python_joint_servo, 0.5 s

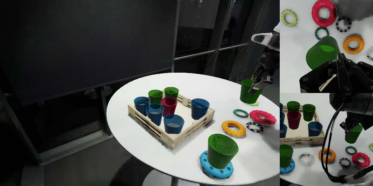R joints -23 -3 15 -146 0 152 -41, 487 -65 167, 16 -1 -99, -55 83 -10, 4. Camera 286 563 448, 76 -42 -49, -51 -86 -4
arm.servo_j([-0.399, -0.045, 0.262, -2.555, 0.007, 2.654, -0.720])
arm.gripper.move(0.004)

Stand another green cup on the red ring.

arm.servo_j([-0.437, -0.036, 0.194, -2.677, 0.097, 2.814, -0.886])
arm.gripper.move(0.000)
